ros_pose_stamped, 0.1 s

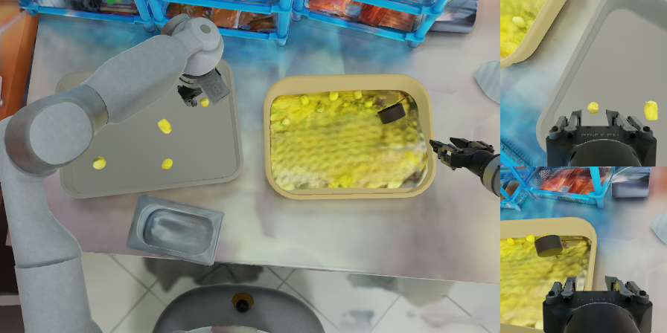R 492 -397 103, 50 31 -81, 23 -95 -22, 46. L 567 113 40, 0 0 -100, -64 77 0, 40. Camera 154 -21 1353, 20 1 -98, 7 -100 0
right_pose: {position: {x: 0.4920, y: -0.3969, z: 0.1028}, orientation: {x: -0.948, y: -0.078, z: -0.275, w: 0.140}}
right_gripper: {position: 0.0457}
left_pose: {position: {x: 0.5669, y: 0.1130, z: 0.0400}, orientation: {x: -0.340, y: 0.940, z: 0.001, w: 0.002}}
left_gripper: {position: 0.0402}

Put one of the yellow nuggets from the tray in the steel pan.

right_pose: {position: {x: 0.4919, y: -0.3970, z: 0.1026}, orientation: {x: -0.948, y: -0.078, z: -0.275, w: 0.140}}
right_gripper: {position: 0.0461}
left_pose: {position: {x: 0.5655, y: 0.1121, z: 0.0319}, orientation: {x: -0.342, y: 0.940, z: -0.001, w: -0.001}}
left_gripper: {position: 0.0400}
